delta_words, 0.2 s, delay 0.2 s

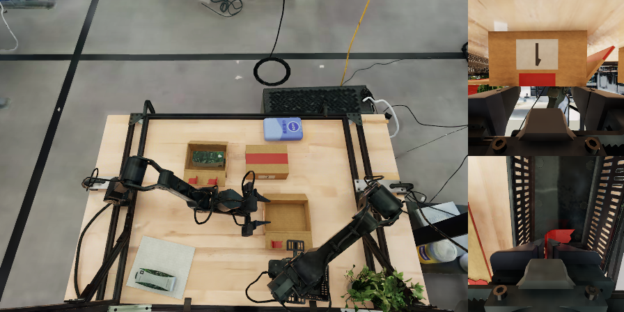R 172 1009 36, 2 100 0, -8 0 -100, 2. L 96 985 230, 93 37 -4, 4 0 100, 68. Camera 1059, -2 91 41, 100 2 0

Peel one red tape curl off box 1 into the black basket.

R down 5 cw 2 close 2 L right 0 close 1
